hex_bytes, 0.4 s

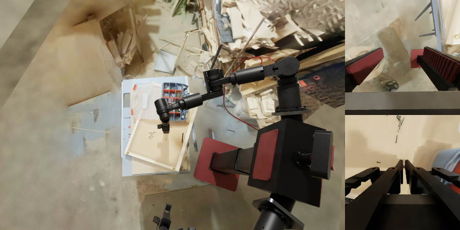R -41 1228 243, -1 100 0, -5 0 100, 6. L -42 1106 -265, -1 100 5, 33 -5 94, 86. Camera 1273, 0 96 28, 100 0 0

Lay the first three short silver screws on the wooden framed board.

7EF7DF785800800800F91800800800800800800000
